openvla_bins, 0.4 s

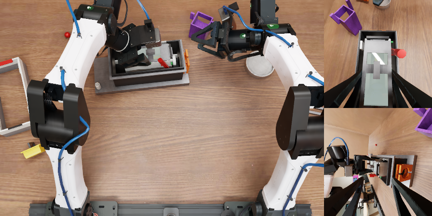R 104 -187 830, -91 -3 41, 40 18 90, 60. L -49 -157 862, 56 19 80, 12 94 -31, 56. Camera 895, 1 -31 -95

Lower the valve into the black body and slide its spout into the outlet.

128 128 128 128 128 128 164 128 129 131 128 128 128 40
